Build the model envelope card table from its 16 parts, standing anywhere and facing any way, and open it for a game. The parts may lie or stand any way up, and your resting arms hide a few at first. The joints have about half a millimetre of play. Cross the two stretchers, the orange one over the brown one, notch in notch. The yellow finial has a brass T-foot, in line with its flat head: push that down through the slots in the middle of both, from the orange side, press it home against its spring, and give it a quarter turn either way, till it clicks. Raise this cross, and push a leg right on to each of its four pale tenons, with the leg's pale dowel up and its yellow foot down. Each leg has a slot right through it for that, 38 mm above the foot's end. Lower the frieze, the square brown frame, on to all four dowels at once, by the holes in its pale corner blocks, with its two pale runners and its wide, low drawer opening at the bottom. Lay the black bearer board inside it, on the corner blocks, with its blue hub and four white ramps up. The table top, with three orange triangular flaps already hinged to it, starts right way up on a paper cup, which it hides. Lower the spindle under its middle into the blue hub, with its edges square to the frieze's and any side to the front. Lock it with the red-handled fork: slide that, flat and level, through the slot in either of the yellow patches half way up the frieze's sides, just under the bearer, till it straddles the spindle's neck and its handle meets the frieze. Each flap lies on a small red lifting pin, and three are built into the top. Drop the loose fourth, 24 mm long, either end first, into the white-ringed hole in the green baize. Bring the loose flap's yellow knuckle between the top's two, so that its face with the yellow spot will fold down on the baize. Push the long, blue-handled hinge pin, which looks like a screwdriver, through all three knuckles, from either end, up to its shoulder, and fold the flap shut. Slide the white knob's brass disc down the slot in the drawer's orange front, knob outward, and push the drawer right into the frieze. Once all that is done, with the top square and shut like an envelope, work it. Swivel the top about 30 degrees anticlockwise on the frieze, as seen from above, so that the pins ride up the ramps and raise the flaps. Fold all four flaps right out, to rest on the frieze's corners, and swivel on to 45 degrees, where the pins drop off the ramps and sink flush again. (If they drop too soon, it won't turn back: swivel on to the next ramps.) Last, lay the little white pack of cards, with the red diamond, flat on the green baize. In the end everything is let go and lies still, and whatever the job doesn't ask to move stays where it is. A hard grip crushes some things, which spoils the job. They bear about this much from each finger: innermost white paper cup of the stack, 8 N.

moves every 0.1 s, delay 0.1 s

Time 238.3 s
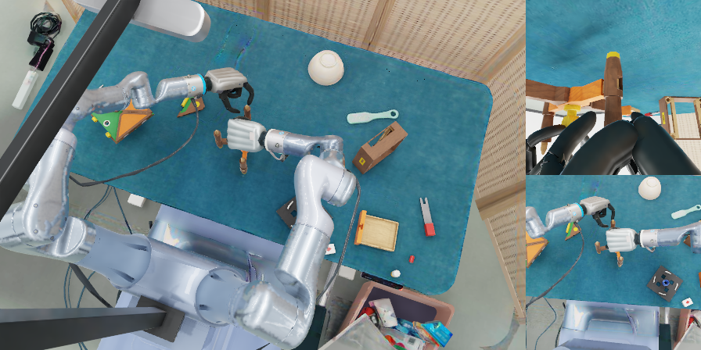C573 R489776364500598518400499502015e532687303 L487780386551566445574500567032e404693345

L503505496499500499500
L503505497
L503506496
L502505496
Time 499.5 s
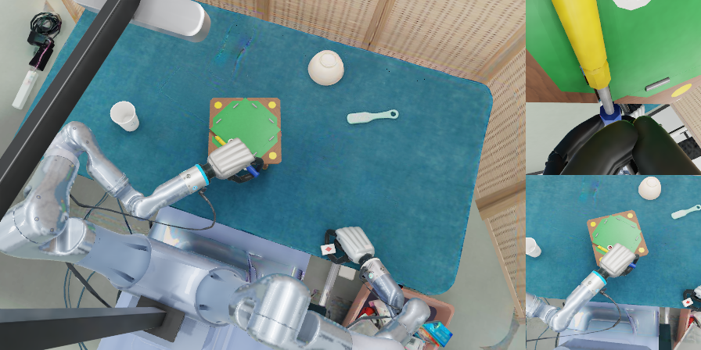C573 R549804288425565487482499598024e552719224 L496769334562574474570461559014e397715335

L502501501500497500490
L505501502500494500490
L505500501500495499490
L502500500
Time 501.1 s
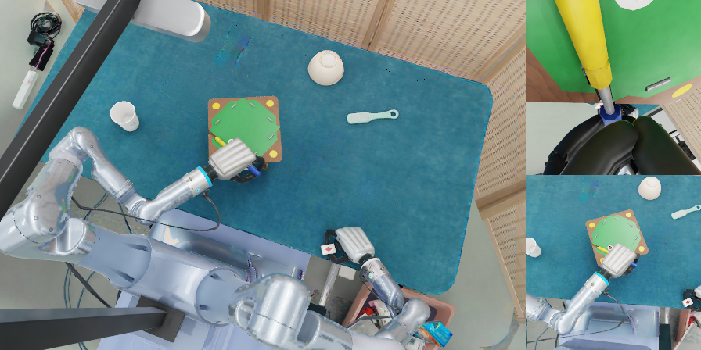C573 R549804288425565487482499598024e552719224 L497769335563574478567461563024e399717333

L501499500500500499505
hold
hold
hold
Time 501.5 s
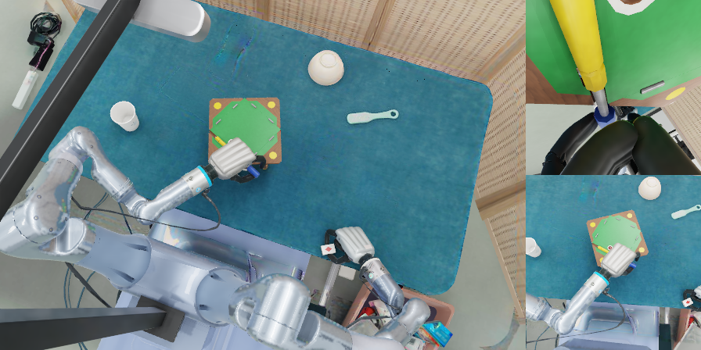C573 R549804288425565487482499598024e552718223 L497769335564574478567461563026e398717334

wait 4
R500489500 L495490499
R500477499 L489480499
R497466502 L479473505
R493460506 L471470510
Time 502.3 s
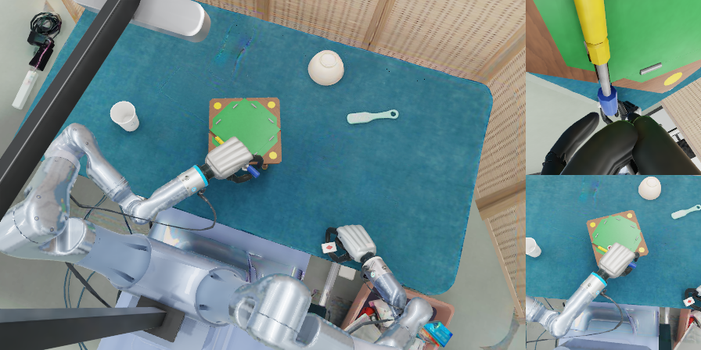C573 R548796289424564488483499599024e553714218 L493762334564573477567461563026e394713335

R488463513500500499490 L468478517
R486470515 L468486520
R485473516500501499490 L469491521
R484475518 L469492520
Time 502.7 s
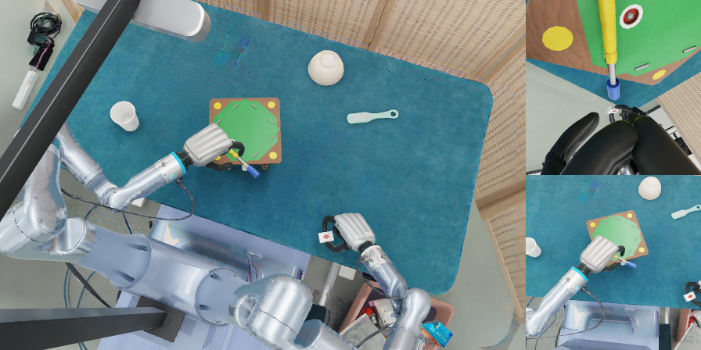C573 R543782295424564489485499599024e555705212 L481755341564573478567461564026e383702339

R482477520 L469493520
R481478521500501499490 L469493520
R481479522 L469491519
R481481522 L468489517
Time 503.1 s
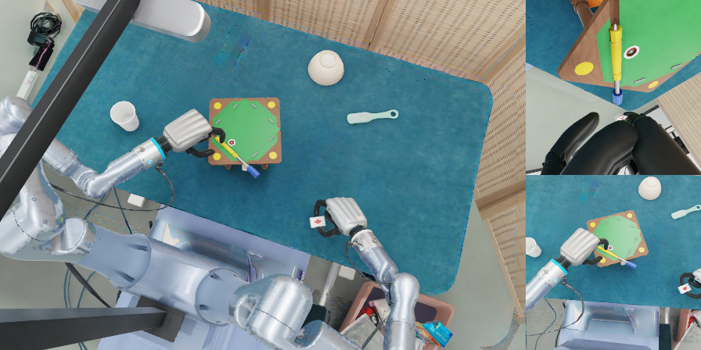C573 R536773304424564491487499599024e558698213 L469752349565573477566461564026e373689338

R480481523500500499490 L468488517
R480482524 L468488517
R479484525500501499490 L467489518
R479484525 L467490518e482471485
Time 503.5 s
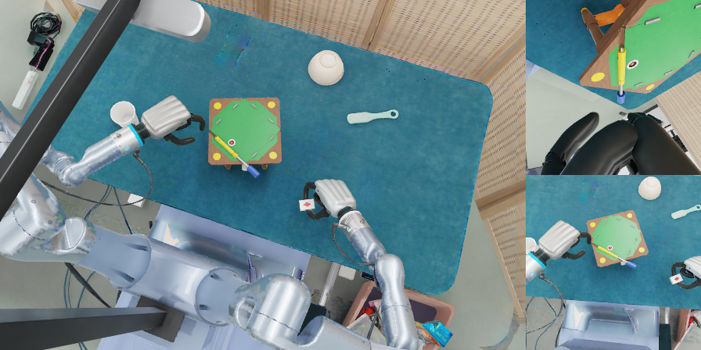C573 R528765315424564492489499599024e564691220 L456747355565572477566461564026e365677335

R479485524 L468492518e485475485
R479486525500501499490 L468494520
R479487526 L468494520
R478488526 L468495520
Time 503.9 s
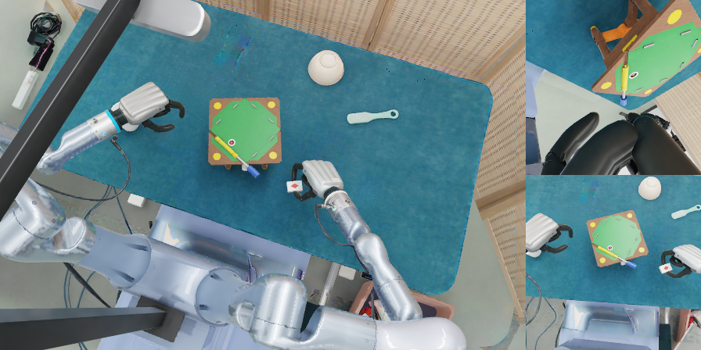C573 R520759325424564493491499600024e569684234 L444744363565573477566461564026e360668330

R478489526500501499490 L468494520
R478490526 L468495520
R478492527500501499490 L469495520
R478493528 L469495520
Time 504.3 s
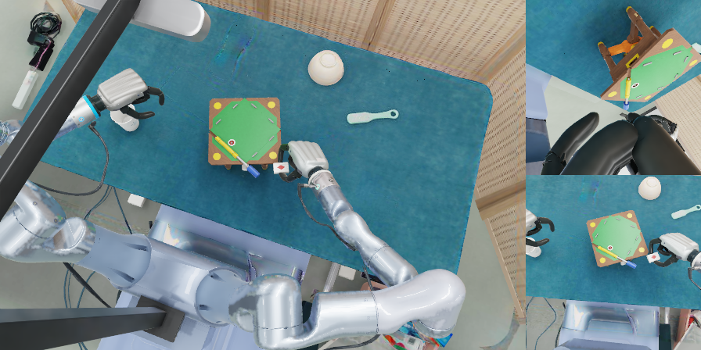C573 R511755336424565495493499600024e569678252 L431742371565573477566461564026e359663328

R477493527500501500490 L469495520
R477496528 L469495520
R477498528500502500490e484492544 L469495520
R477499528e481492542 L469495519
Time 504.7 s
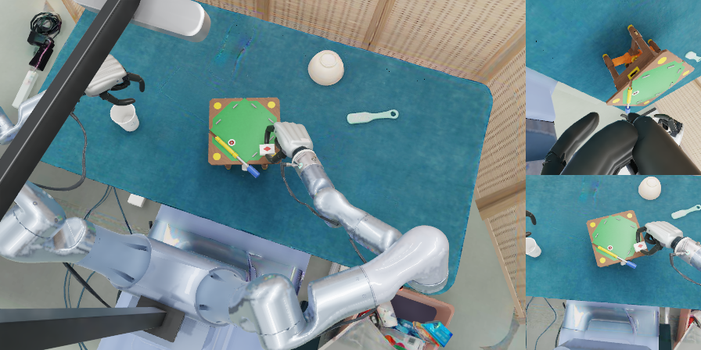C573 R502753348423564497495499600024e565674269 L419740379564573478566461564026e358663327

R478503528500501498490 L470496518
R479507527 L471496518
R481508523500501500490 L474496516
R488506515 L483498510
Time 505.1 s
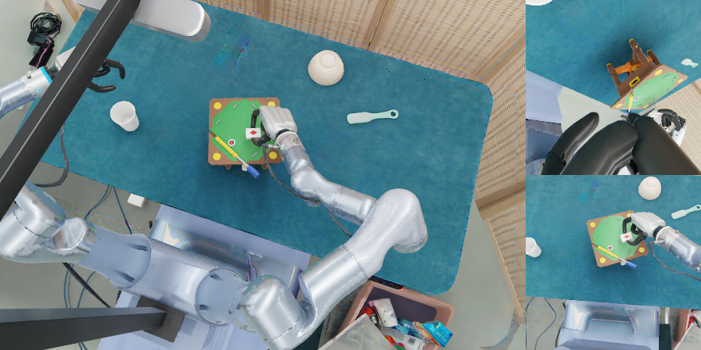C573 R494754359424565498496499600024e558674282 L407738386564573478567461563026e358666327

R492509511 L494500504
R493512509499501499490
R493513508
R494510507
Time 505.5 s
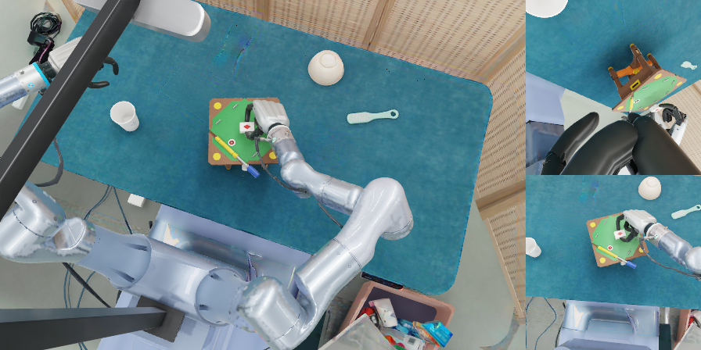C573 R490757363424565498497500600024e554677287 L405738387564574478567461563026e357667327

R497508504
R498507501
R500508500500501500490
R501509500
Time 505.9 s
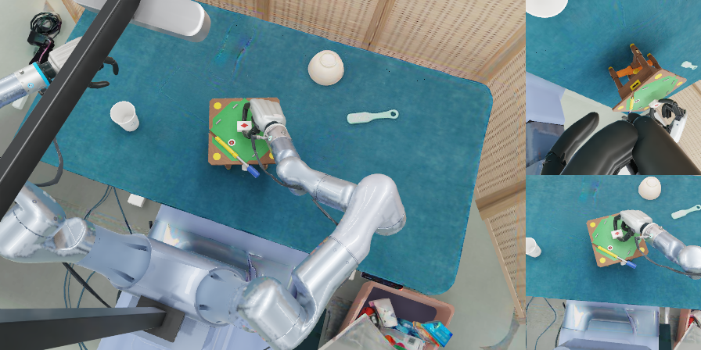C573 R489760364424565499498499600024e553680289 L405738387564574478567461563026e357667327

R501509500
R501509500
R501507499
R501504499
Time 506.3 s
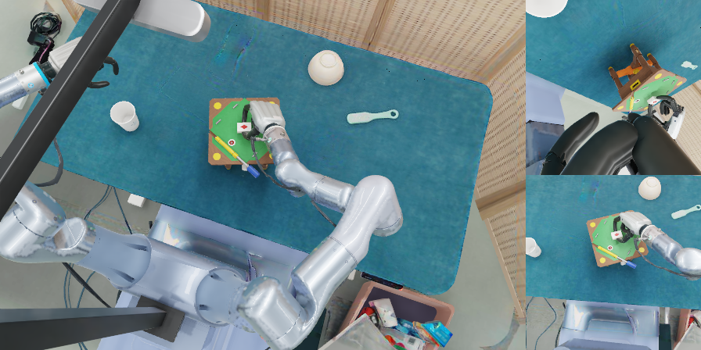C573 R489763364424565499498500600024e553682289 L405738387564574478567461563026e357667327

R501502500
R501502500
hold
hold
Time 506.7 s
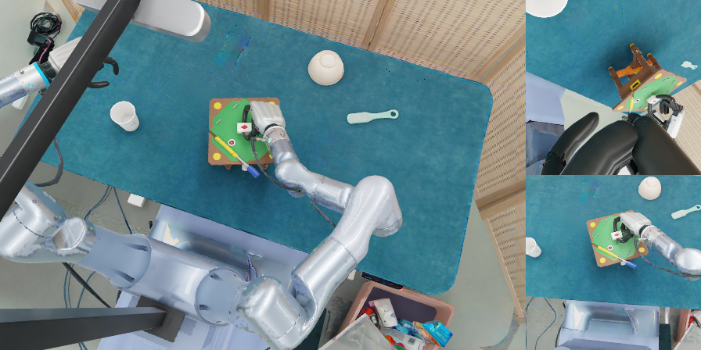C573 R489763364424565499498500600024e553683289 L405738387564574478567461563026e357667327

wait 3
R501503500
R501506500499500500490
R500505499
R499504499
R499503500
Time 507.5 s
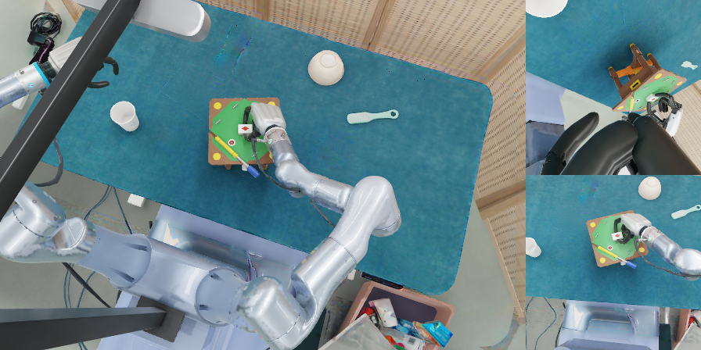C573 R490765364424565499498500600024e552684289 L405738387564574478567461563026e357667327

R500502500
hold
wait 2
R500501500500500500516
R500501500500500500516
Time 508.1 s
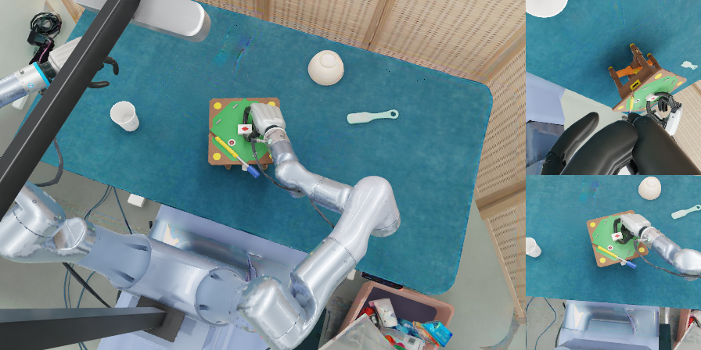C573 R490765364424565499498500600024e552684289 L405738387564574478567461563026e357667327

R500501499499500500514
hold
hold
hold
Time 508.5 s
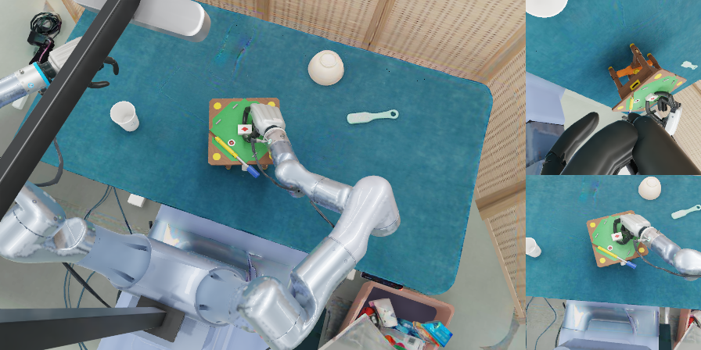C573 R489766364424565498499501600030e552683289 L405738387564574478567461563026e357667327

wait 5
R505489501
R510478501
R522467500
R529462496
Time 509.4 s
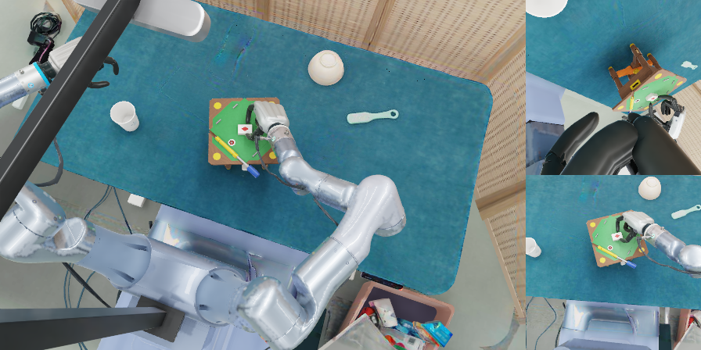C573 R494759363424565497498502600030e555677286 L405738387564574478567461563027e357667327

R535469494
R533478493
R532483491
R521488495
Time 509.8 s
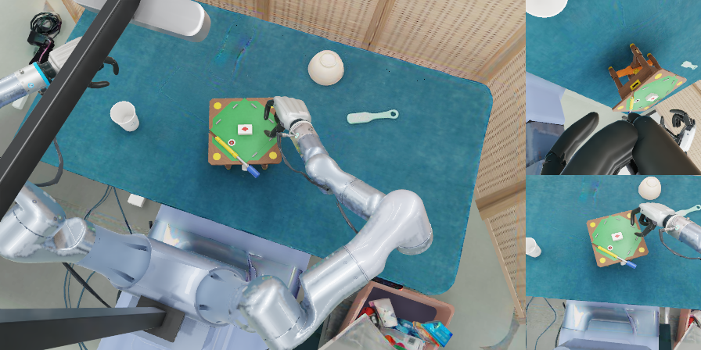C573 R507749360424565498498502600030e560668277 L405738387564574478567461563027e357667327

R522490495
R527488492
R536486492
R524490495
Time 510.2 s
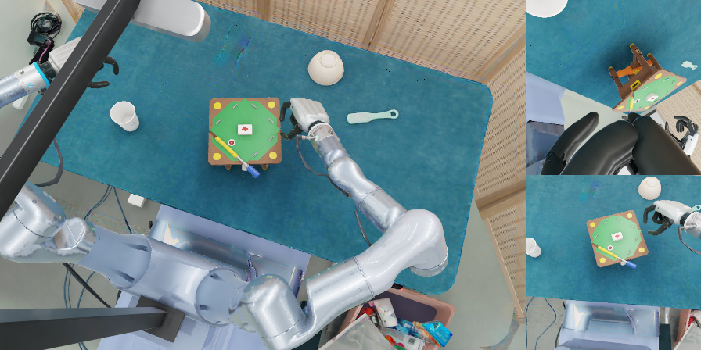C573 R518746357424565497498502600030e564666268 L405738387564574478567461563027e357667327

R523492494
R528491492
R537489491
R525492495
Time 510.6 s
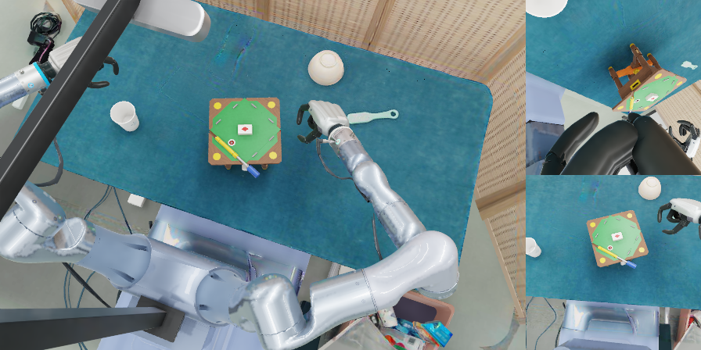C573 R529743353424565497498502600030e567666260 L405738387564574478567461563027e357667327

R524493494
R528492491
R535491491
R525493495
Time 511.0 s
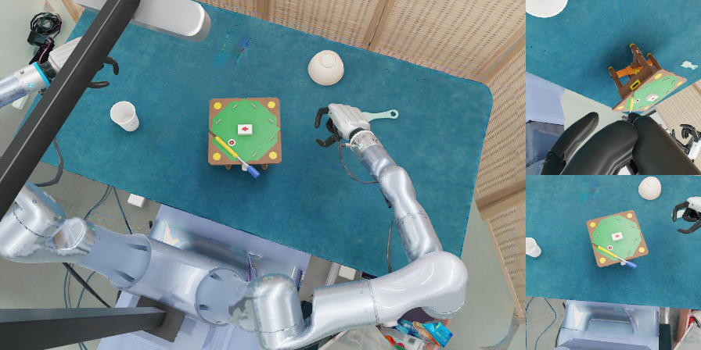C573 R539741350424565497498502600030e569667253 L405738387564574478567461563027e357667327

R520494496e503508488
R518495495e502508489
R518496495
R513496497
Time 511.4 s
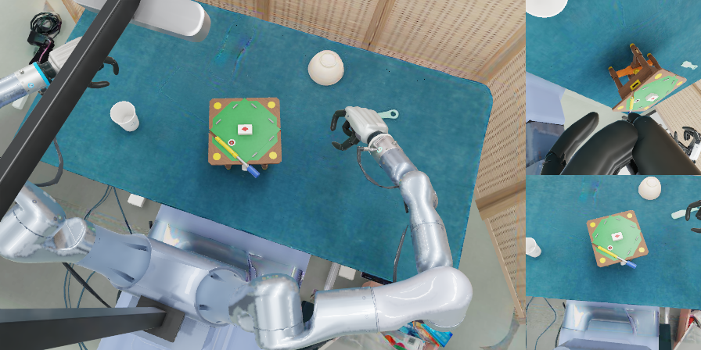C573 R547739348424565497498502600030e569669249 L405738387564574478567461563027e357667327

R510496498
R508497498
R507497499
R507498499
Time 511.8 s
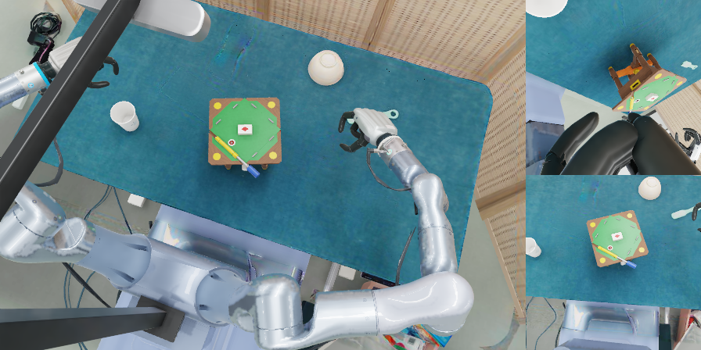C573 R551738346424565497498502600030e569669248 L405738387564574478567461563027e357667327

R507497499
R507498499
R504498500
hold
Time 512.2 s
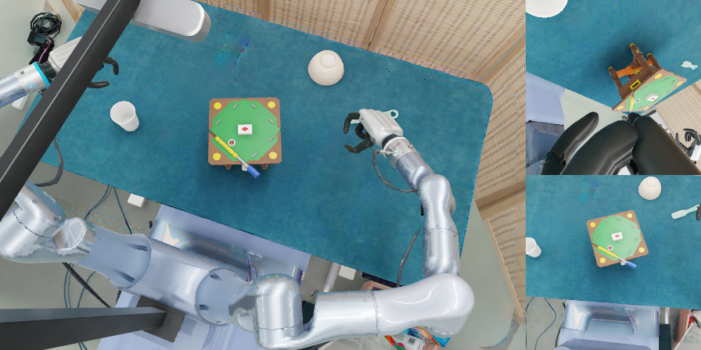C573 R553738346424565498498502600030e570670247 L405738387564574478567461563027e357667327

hold
hold
hold
hold
hold
